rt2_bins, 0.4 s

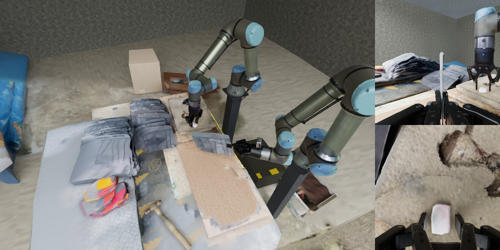R 502 -132 47, 0 0 -100, -95 -31 0, 48. L 434 196 139, 74 -68 -5, -68 -74 -4, 5. Camera 959 823 1057, -28 -66 -70, -92 40 0

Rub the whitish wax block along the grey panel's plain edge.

0 128 126 146 128 128 128 116 128 128 131 128 128 128 254
